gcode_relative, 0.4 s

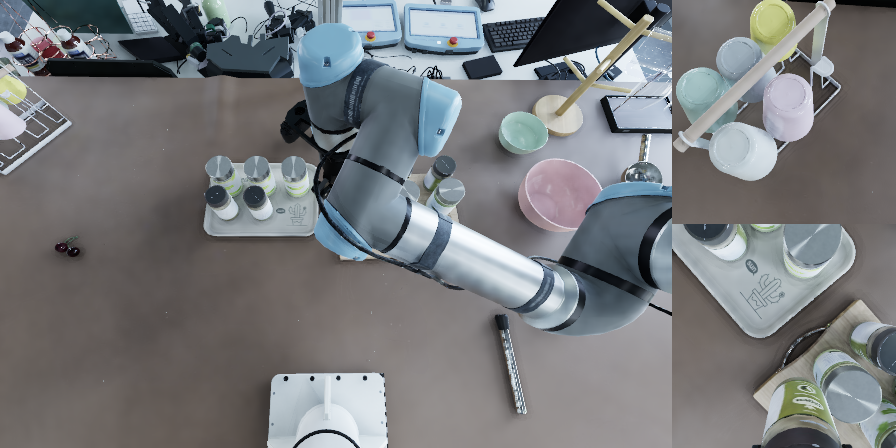R 474 -40 239, -9 -10 -99, 76 -65 0, 57. L 632 841 245, 21 11 -97, 13 -99 -8, 88. Camera 197 -10 814, 34 -2 -94, -1 -100 1

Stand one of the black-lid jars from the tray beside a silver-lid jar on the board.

T1 G91 G1 X-15.0 Y-70.6 Z-1.4 A0.1 B0.1 C41.5 S16.3
